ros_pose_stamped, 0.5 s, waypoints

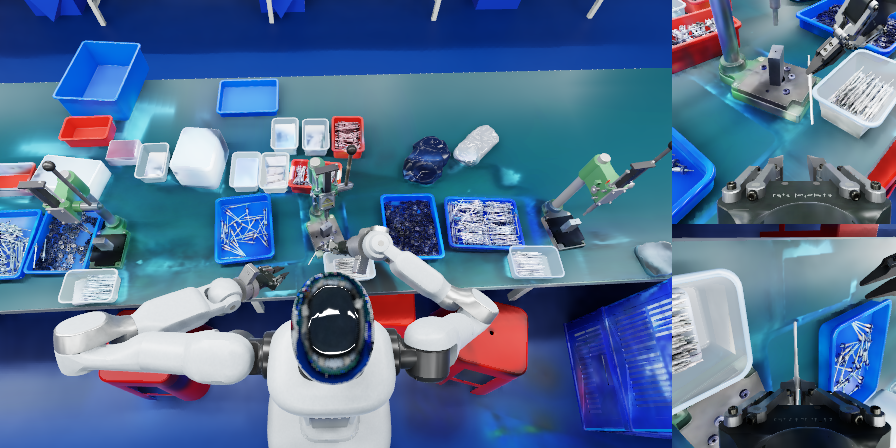R 432 29 132, 30 64 -71, -3 75 66, 6. L 348 154 131, 52 -51 -68, -70 -72 1, 25. Camera -143 11 1407, 47 -3 -88, -3 -100 2
right_pose: {position: {x: 0.4317, y: 0.0290, z: 0.1322}, orientation: {x: 0.041, y: 0.923, z: 0.353, w: 0.146}}
right_gripper: {position: 0.0058}
left_pose: {position: {x: 0.3481, y: 0.1535, z: 0.1315}, orientation: {x: 0.850, y: -0.345, z: 0.367, w: 0.153}}
left_gripper: {position: 0.0253}

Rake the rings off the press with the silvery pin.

right_pose: {position: {x: 0.4828, y: -0.0040, z: 0.1434}, orientation: {x: -0.012, y: 0.938, z: 0.245, w: 0.246}}
right_gripper: {position: 0.0000}
left_pose: {position: {x: 0.3701, y: 0.1853, z: 0.1363}, orientation: {x: 0.845, y: -0.346, z: 0.377, w: 0.157}}
left_gripper: {position: 0.0281}
